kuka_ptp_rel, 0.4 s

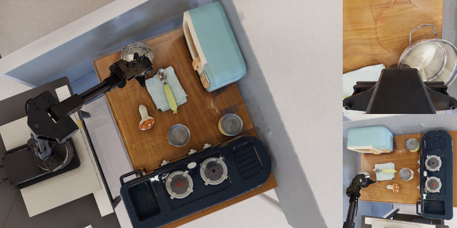R joints 20 22 14 11 51 -160, 317 142 48, -1 15 -99, 13 98 15, 8. Camera 329 -81 1008, 3 7 -100, 94 -35 1

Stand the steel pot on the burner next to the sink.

PTP_REL {A1 0.02, A2 -0.63, A3 1.19, A4 0.11, A5 -0.80, A6 -0.19}
GRIP(0.0)
